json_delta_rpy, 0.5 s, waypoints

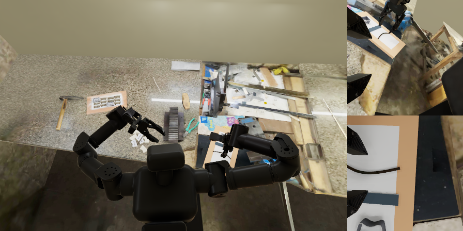R 247 -379 58, 0 0 -100, 93 -36 0, 61. L 304 37 200, -45 -75 -48, -39 65 -65, 62. Camera -127 -50 1289, 48 0 -88, -3 -100 -2

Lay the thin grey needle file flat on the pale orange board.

{"right": {"position": {"x": 0.0, "y": 0.1, "z": 0.0}, "rotation": {"roll": 0.0, "pitch": 0.0, "yaw": -0.1}}, "left": {"position": {"x": -3.1, "y": 83.3, "z": -96.4}, "rotation": {"roll": 27.2, "pitch": -24.4, "yaw": -26.9}, "grip": 0.61}}
